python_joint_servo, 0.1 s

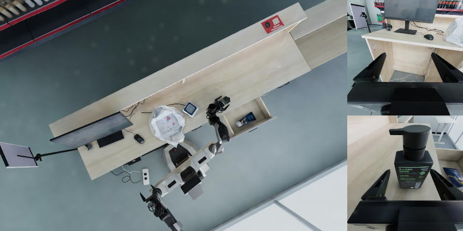R joints -23 115 -49 -40 -63 21, 311 -641 63, 3 -98 -21, -100 -3 -1, 91. L joints 0 0 -1 0 0 -2, 119 339 61, 100 0 6, -1 -100 6, 106. Camera 374 -134 1548, 7 -6 -100, -61 -79 0
right.servo_j([-0.404, 2.003, -0.853, -0.701, -1.097, 0.371])
right.gripper.move(0.091)
left.servo_j([0.002, 0.006, -0.013, 0.008, 0.000, -0.033])
left.gripper.move(0.106)

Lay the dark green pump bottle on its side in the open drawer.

right.servo_j([-0.433, 2.022, -0.852, -0.744, -1.071, 0.345])
right.gripper.move(0.073)
